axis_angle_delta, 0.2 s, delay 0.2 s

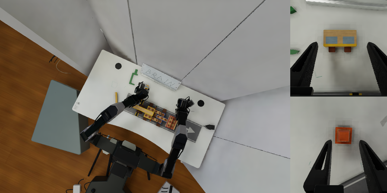R 522 -277 62, 42 -25 -87, -50 -87 0, 45. L 526 92 74, 70 -2 -72, 0 -100 3, 78. Camera 330 -4 1430, 10 4 -99, 41 -91 0

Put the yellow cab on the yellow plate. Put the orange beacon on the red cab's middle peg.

right gripper: 4.6
left position: 0.7 0.2 -1.5; rotation: 0.88 -0.22 0.42 1.3; gripper: 7.8
